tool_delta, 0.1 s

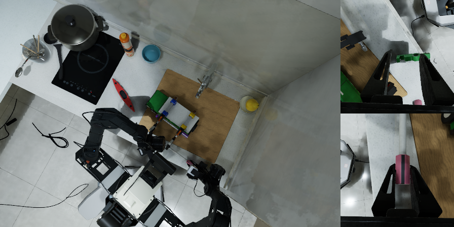R 120 1402 -55, -55 62 56, 57 -20 79, 18. L -85 1353 13, 18 96 -21, -90 7 -44, 36. Camera 1458, 1 99 16, 100 -1 0

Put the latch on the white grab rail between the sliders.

R500500500500500500482 L493508506495496482499
